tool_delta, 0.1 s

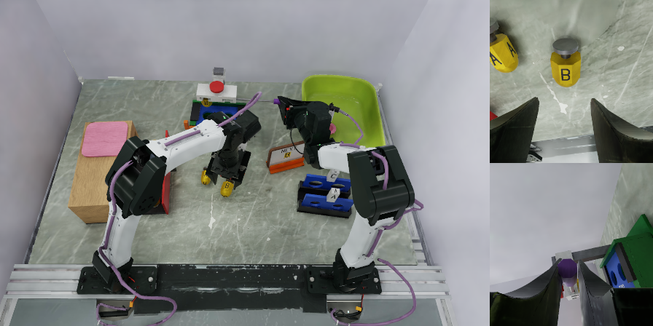R 145 766 679, -20 21 96, -1 98 -22, 16. L -25 874 449, 3 100 9, 96 0 -30, 57. Camera 946, 3 86 51, 100 -4 0

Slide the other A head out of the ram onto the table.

R500500500500500500493 L497502506501500502501
